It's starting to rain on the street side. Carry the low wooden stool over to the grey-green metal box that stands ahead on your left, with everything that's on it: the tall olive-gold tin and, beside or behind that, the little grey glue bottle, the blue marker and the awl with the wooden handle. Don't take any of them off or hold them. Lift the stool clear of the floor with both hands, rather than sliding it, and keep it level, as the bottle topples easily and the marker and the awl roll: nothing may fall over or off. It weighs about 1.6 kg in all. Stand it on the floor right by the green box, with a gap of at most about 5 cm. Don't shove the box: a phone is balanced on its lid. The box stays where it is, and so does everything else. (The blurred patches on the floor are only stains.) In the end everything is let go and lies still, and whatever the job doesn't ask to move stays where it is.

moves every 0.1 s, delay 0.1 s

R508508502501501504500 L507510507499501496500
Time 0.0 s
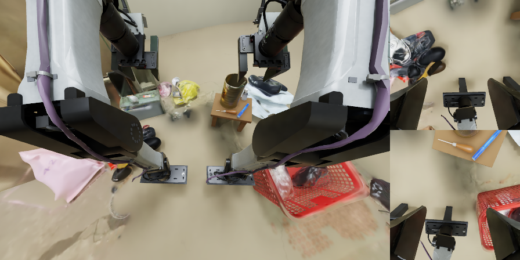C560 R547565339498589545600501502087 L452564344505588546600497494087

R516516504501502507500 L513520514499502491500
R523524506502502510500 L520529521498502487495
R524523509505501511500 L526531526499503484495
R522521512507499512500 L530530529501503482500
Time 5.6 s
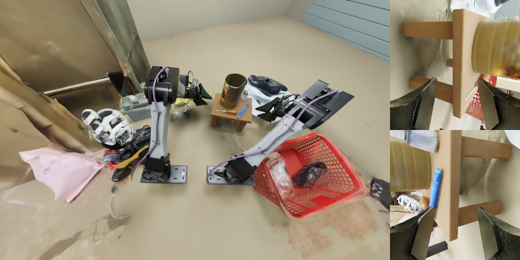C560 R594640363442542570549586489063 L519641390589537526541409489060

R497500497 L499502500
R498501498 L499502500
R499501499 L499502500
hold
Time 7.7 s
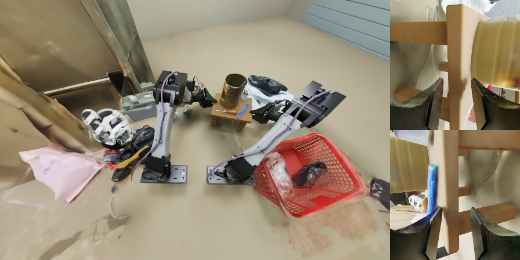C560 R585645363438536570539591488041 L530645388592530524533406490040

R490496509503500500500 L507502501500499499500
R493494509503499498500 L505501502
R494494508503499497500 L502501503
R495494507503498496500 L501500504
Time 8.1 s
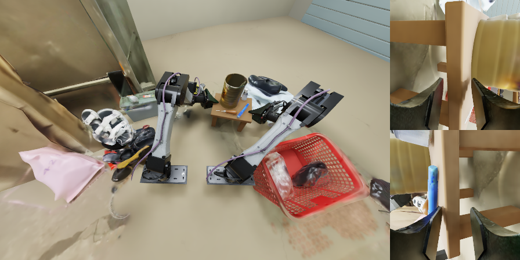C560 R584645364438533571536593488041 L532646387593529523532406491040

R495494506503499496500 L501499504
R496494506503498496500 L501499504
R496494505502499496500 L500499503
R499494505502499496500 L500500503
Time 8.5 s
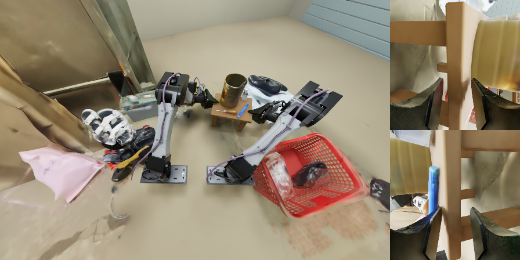C560 R582645365437532571536593490041 L532646388593529524531405491040

R502495502501500497500 L500500502
R505495501
R504497500
R504498499
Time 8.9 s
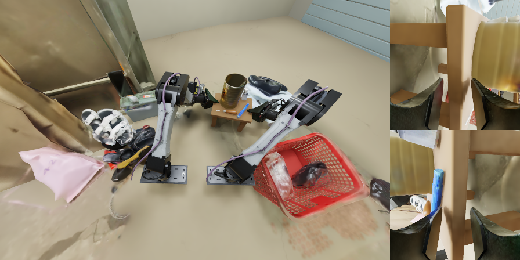C560 R582644366437533571539592491041 L532646388592529525532406491040

R503499499
R502499499
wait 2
R501499500500500500460 L500499500500500500460
R501499500500500500460 L500499500500500500460
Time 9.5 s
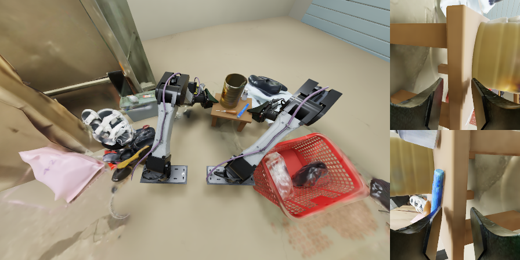C560 R582644366437533571538592491031 L532645388593528524531405491030

R501500500500500499471 L499502500500500501471
R502499501501500499471 L499502501501499501471
R501500500501500499471 L500502501501499501471
R500493503503499500490 L503492502505501500490
R499487505506499500490 L507482503509502498490
R495476507508498502490 L512466503513505496490
R492466508510497504490 L516452503517507494490
R492455506509498505490 L515441502516506495490
R492444505509498505490 L515431502515506496490
R490437506509497505490 L511422502516505496490
R490439507510497505490 L512423503518505495490
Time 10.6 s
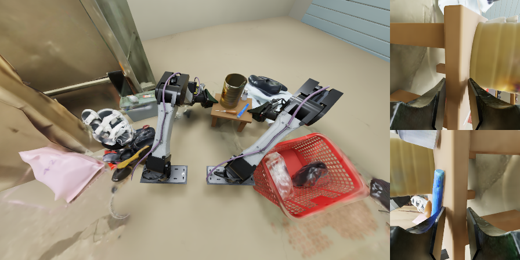C560 R581642365438535570538592488031 L532644387593529523531405495030

R491445509512497505490 L512427505520505495490
R489445511512496505490 L509425507521504495490
R481448515513493505490 L499425507523501495490
R481449515513494505490 L500427508523502494490
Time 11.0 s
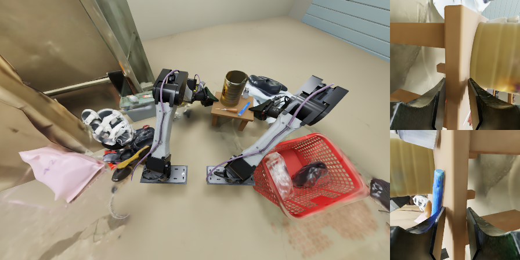C560 R581638364437536569538592487031 L531640386592530524532405495030

R483451515513494505490 L502429510523502494490
R478451518514493504490 L496427513526501494490
R479453517514493504490 L498429512525501494490
R480454517514494505490 L499430512525502494490
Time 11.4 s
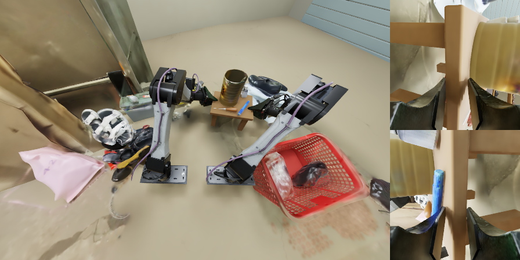C560 R579637365435536567538592488031 L529638385591531526533406496030

R473455520514491504490 L489431513526500494490
R464456523514489505490 L478432511527497494490
R465456523514489505490 L480432512527497494490
R473456521514492505490 L490432513527500494490
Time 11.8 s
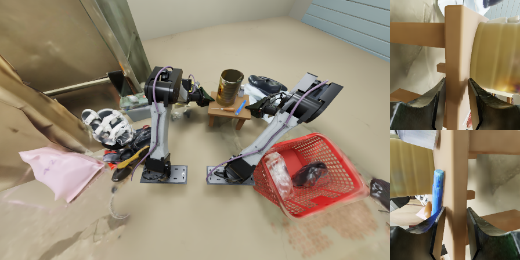C560 R574636366432536564538592490031 L523638384590531531534406499030

R472457520514492505490 L488433513527499495490
R465458521514490506490 L479436510527497496490
R460458522514488506490 L474436509527496496490
R453458524513487507490 L468438509527496497490
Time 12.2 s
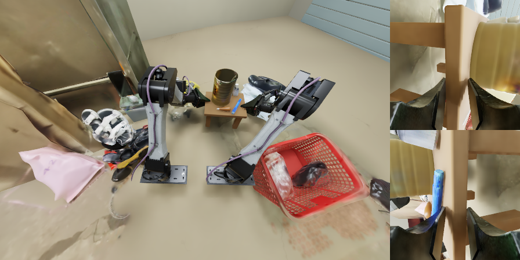C560 R566636370427536558539592493031 L513637383587532539534406502030

R452459525513486507490 L466439510527495497490
R455460523513488508490 L470441509527496498490
R453460523513487508490 L467442509527495499490
R450462523512486509490 L465445508527495500490
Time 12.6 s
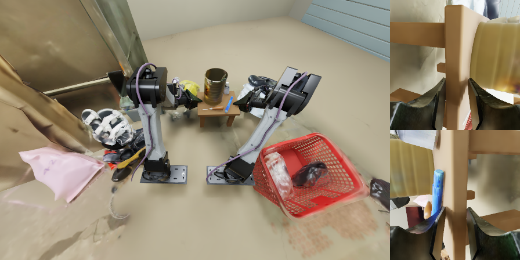C560 R555635374421536550540592497031 L501637381582531548533406505030

R453462522512487509490 L468446509526496500490
R450463522511487510490 L466448508526495501490
R448466520509486511490 L464450507525495502490
R451468518508487512490 L468452506524495503490
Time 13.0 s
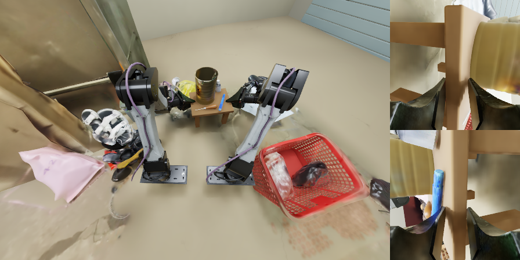C560 R545633378417537542542591503031 L491635380577530556532406506031

R448469519507487513490 L466454507524495504490
R446471517506486514490 L464455506523494504490
R450473514505487514490 L467457505522495505490
R446473514504487515490 L465458505522495505490
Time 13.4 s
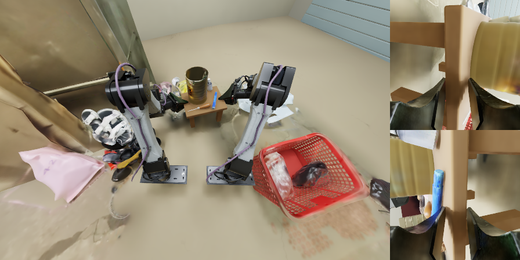C560 R532632383413537531542590509031 L478635378570530565531405510031

R444471513504486515490 L463457505522495506490
R447471512504487515490 L466457506522495507490
R444472513504486515490 L465458506523495508490
R442473511504486516490 L463460505523494508490
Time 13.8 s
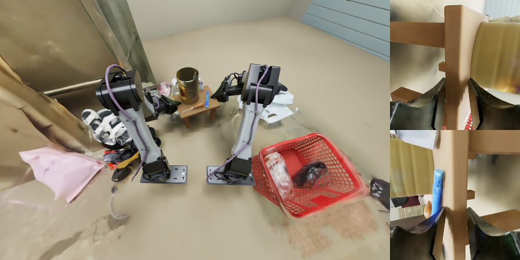C560 R520633386410538521541590513031 L467636376562530572530405514031

R447473510504487516490 L466461507523495509490
R446477509504487516490 L466464507523495510490
R445480509503487516490 L464468508522495510490
R453479507503489515490 L471468509522497511490
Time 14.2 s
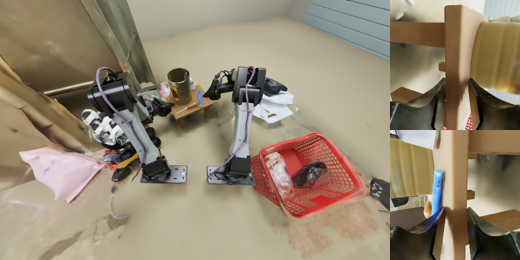C560 R509634390408537512539590519031 L457636374554529579529406516031

R454485506503489515490 L473475508521498510490
R456491505502489514490 L474482507519498510490
R461496506503490513490 L478488507518499510490
R465497505504492513490 L483489507518501510490
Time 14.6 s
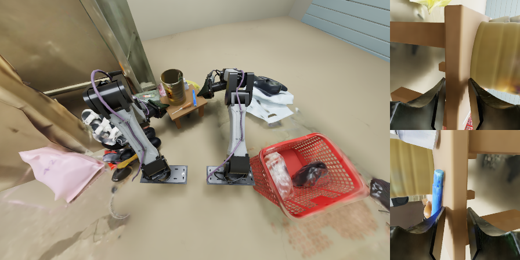C560 R499637394407535505535591523031 L449639373547529583529406517031

R474495503505494513490 L491489506517503509490
R479493505506495513490 L495489508516505508490
R483493505505497511490 L496490506513505507490
R486493504504498510490 L496490503510505505490
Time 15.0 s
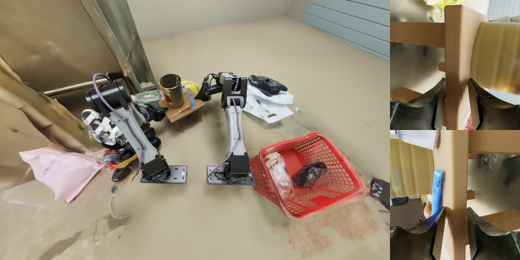C560 R498643394407536503535591522031 L448645372545531584528406519031

R488492502503499509490 L496489503508505504490
R491494501502500507490 L495490502506504503490
R493496500502501506490 L495491502505504503490
R495497500502501504490 L494492502504503502490
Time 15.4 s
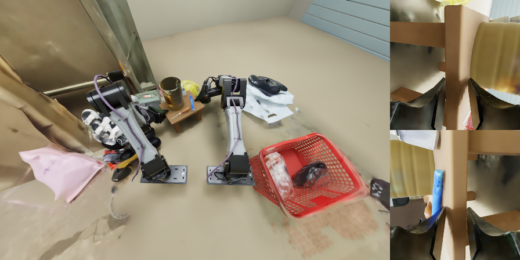C560 R497646393406535503535592519030 L448648371545533583528406522031

R496500498501500502490 L494493502504503502490
R497503497500500501490 L493494502503502502490
R497502496500499501514 L494494502503502502514
R497502496500499501511 L494494502503502502509
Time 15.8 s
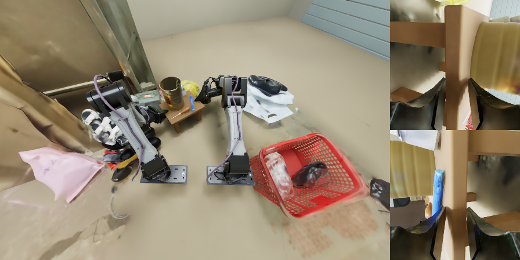C560 R497646393406534504534592519030 L447648371545533583528406522031

R497502497500499501510 L494494501503502502508
R497502497 L495494501
R497502497 L495494500
R497502497 L496494500
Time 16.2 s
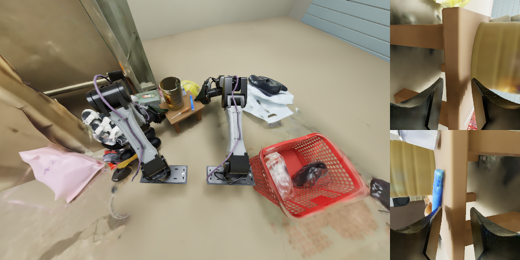C560 R497646393406534504534592519041 L446648371545533583531407520040

R504497495500499501508 L495488493502501499507
R510491492500499501508 L495482487502501499507
R521487488499500501517 L492478477502501499517
R527484486498500501512 L493478471501502499513
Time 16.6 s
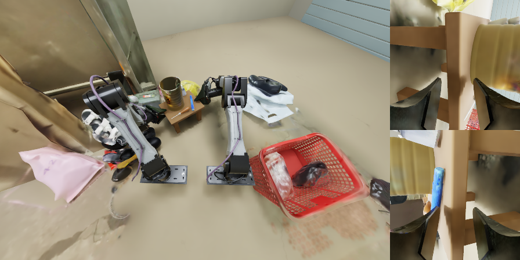C560 R498646391406534503534592522052 L443645369544532584530407520051

R530484486497501501508 L496484471500503499508
R535480484497501502500 L497482466500503498500
R537474483497500502500 L497478460499504498500
R526475486 L500481468499503498500
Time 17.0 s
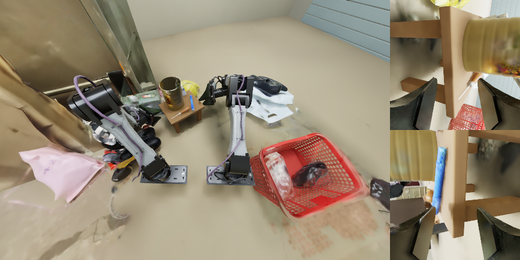C560 R508642389406534505534592522060 L438639361543532585531407520058

R515483489497499501500 L505488480500504498500
R504496487494499501500 L514499488498505496500
R499498490494499501500 L515503490498504495500
R499499492494499501500 L513502493498503496500
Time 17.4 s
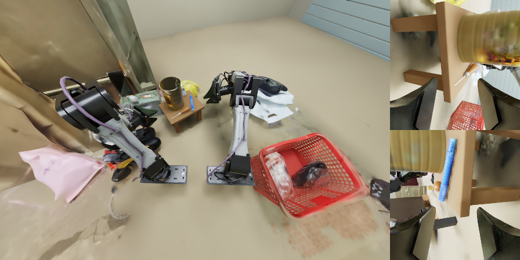C560 R513638388406533506534591524060 L436636357543532585532407519058

R499499493494499501500 L512501494499503497500
R499499495495500501500 L509500496499502497500
R499504496496500500500 L506499498
R499507496496500500500 L504498499
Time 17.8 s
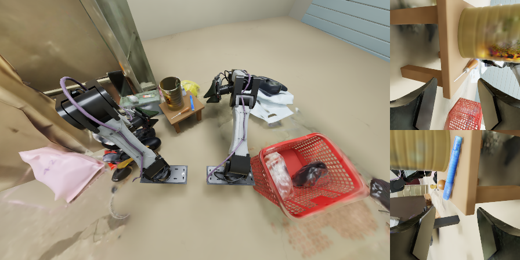C560 R513636387406533505533592522060 L438637355545531584530406519058

R499507496496500500500 L502498500
R499507497497500500500 L501499501
R499507497 L500498501
R499507498
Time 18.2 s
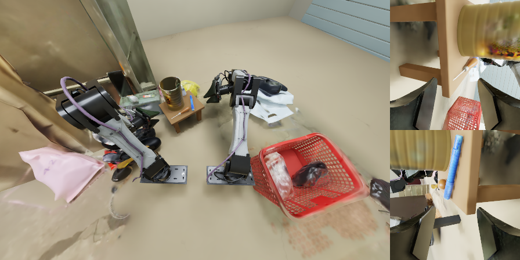C560 R513636386406533504533592521060 L438637355546531583529406519058

R500507498
R500505500
R500504500
R500504500
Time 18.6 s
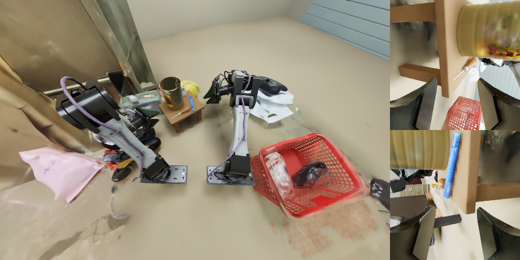C560 R513636386406533504533592520060 L438636355546531583529406519058

R500504500
R500504501
R500502501
hold
R500499502
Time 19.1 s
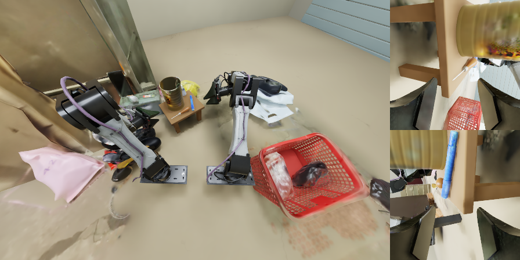C560 R513638386406533503533593519060 L438636355546531583529406519058

R500498502
R500499502
R500498502
R500499502
R500498502
R500498501
R500498501
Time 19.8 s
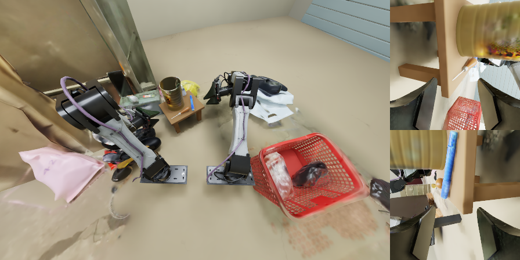C560 R513638386406533503533592519060 L438636355546531583529406519058

hold
hold
hold
hold
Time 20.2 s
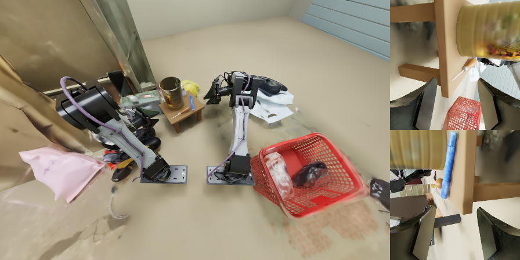C560 R513638386406533503533592519060 L438636355546531583529406519058

hold
hold
hold
hold
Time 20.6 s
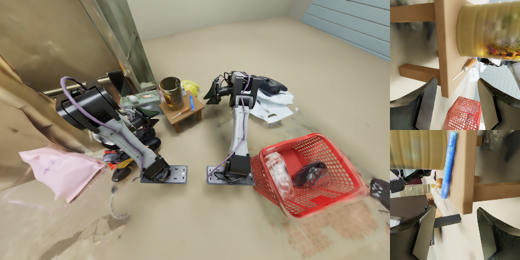C560 R513638386406533503533592519060 L438636355546531583529406519058

done
